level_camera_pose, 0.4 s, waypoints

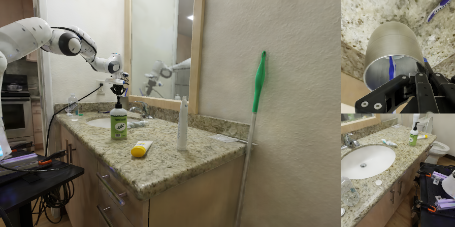R -419 96 1409, -5 94 33, -99 -9 9, 6. Camera 221, 1 15 99, 100 -4 0
R395524602495594533401491509006

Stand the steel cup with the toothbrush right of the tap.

R394520600494595531401491508000
